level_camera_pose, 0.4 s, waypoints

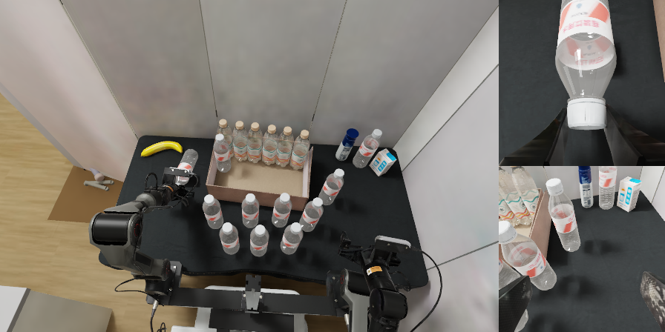R 330 821 254, 9 54 83, 98 8 -16, 100. L -285 978 499, 2 84 54, 99 6 -12, 33. Camera 1057, 0 85 53, 100 0 0
R583705313509554583598508484100 L429745375502584554599506488033

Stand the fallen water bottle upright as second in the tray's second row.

L433714406506578562599504485030
